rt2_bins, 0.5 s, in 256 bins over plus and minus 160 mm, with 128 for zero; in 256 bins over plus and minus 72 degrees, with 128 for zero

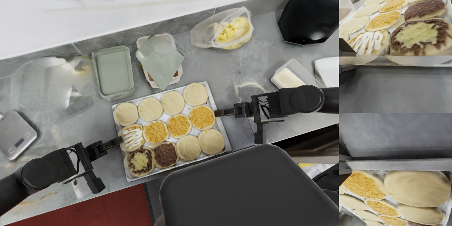R 295 -199 21, 26 69 -68, 0 70 71, 13. L 298 227 21, 27 -68 -68, 0 71 -71, 13. Camera 163 53 754, 25 -7 -97, -27 -96 0

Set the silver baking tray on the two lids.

0 127 132 136 128 128 128 255 127 124 135 128 129 127 255
